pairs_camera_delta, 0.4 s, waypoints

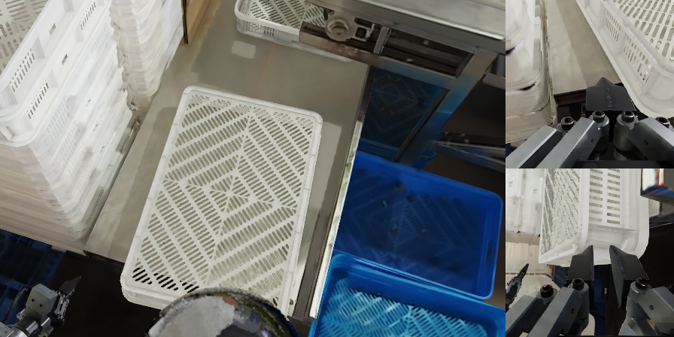R 108 374 1202, -65 -48 59, 37 48 80, 16. L -389 247 1197, 42 -50 76, 87 46 -17, 0. Camera 1324, 6 -44 -89

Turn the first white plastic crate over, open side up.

R: position x=+3 y=+2 z=-5 rotation rx=-1.2 ry=-6.1 rz=+6.1 grip=+10 | L: position x=-23 y=-25 z=-43 rotation rx=+3.9 ry=-0.7 rz=-4.5
